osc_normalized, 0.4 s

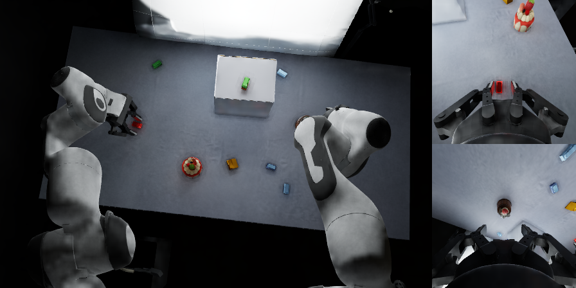R 738 -203 136, 35 24 -91, -57 82 0, 85. L 678 373 32, -12 -45 -89, -98 20 3, 42. Camera 366 62 1308, 21 3 -98, 11 -99 0

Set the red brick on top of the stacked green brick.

[0.000, 0.000, 0.000, 0.000, 0.000, 0.000, -0.99, -0.003, 0.001, -0.031, -0.015, 0.005, -0.002, 0.02]
